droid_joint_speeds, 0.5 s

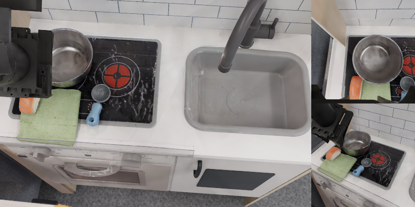R joints 18 89 55 -24 6 15, 330 102 150, 53 7 -85, 4 -100 -6, 53. Camera 84 -128 675, 40 3 -91, 7 -100 0

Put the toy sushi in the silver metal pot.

[0.20, -0.02, -0.07, -0.02, 0.16, 0.14, 0.28]
